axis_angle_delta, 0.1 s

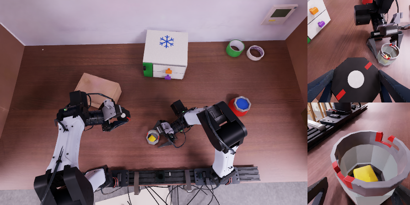R 176 19 21, -41 84 -36, 90 43 -4, 84. L 251 161 170, 22 -81 -55, -96 -27 0, 58. Camera 29 34 894, 36 -1 -93, -2 -100 0

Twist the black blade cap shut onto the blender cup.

right position: 0.6 0.9 0.4; rotation: 0.71 -0.56 0.43 2.6; gripper: 8.4
left position: 0.0 0.0 0.0; rotation: 0.22 -0.80 -0.56 0.1; gripper: 4.0
